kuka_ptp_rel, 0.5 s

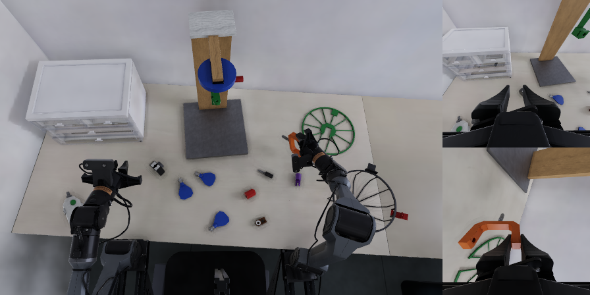R joints -22 100 -47 -70 -34 -50, 435 -296 136, 79 32 -52, 44 29 85, 16. L joints -1 42 -42 -1 42 2, 240 303 287, 80 2 -60, 2 -100 0, 25. Camera -6 -3 1088, 37 0 -93, 6 -100 2

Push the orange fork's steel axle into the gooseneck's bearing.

R: PTP_REL {A1 13.60, A2 -2.24, A3 0.74, A4 29.73, A5 -0.83, A6 -2.02}
R: GRIP(0.0)
L: GRIP(24.4)
